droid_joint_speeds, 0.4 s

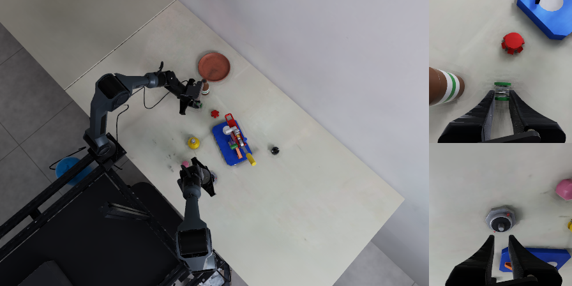R joints 54 99 -55 -18 47 -100, 227 -81 73, 25 -7 -97, 26 97 0, 20. L joints -1 121 -66 -49 34 96, 418 200 24, 28 -43 -86, -84 -54 -1, 21. Camera 105 -255 1337, 18 20 -96, 73 -68 0

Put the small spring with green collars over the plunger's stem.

[0.00, 0.00, 0.00, 0.00, 0.00, 0.00, 0.81, 0.00, -0.08, -0.04, 0.12, 0.08, -0.14, 1.00]
